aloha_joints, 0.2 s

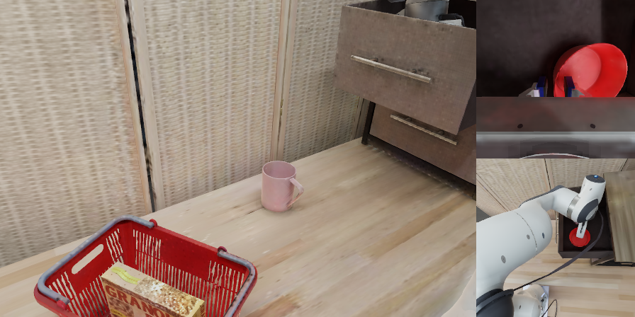R joints -2 7 -36 -118 -1 111 -67, 406 -321 284, -22 6 -97, -94 25 23, 25. Camera -77 514 566, 72 -47 -51, -55 -84 1
[-0.036, 0.125, -0.624, -2.059, -0.011, 1.944, -1.177, 0.31]

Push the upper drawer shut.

[-0.037, 0.124, -0.623, -2.055, -0.013, 1.938, -1.176, 0.32]
